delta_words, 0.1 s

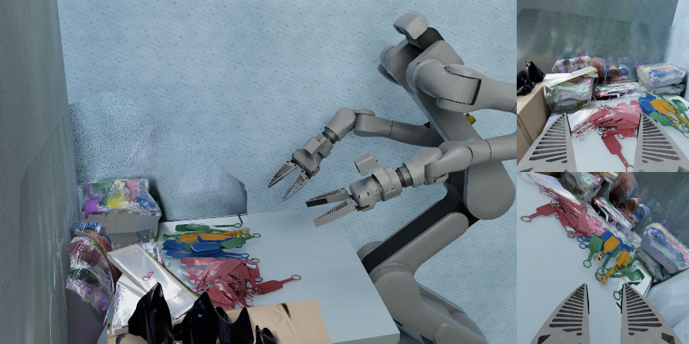R 67 756 1890, -69 63 -37, -72 -50 48, 58. L 148 658 1488, -93 37 -9, -8 2 100, 119. Camera 900, 0 34 94, 100 0 0

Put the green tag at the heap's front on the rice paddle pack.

R left 28 down 30 near 34 tipnear 10 cw 2 tipright 7 close 7
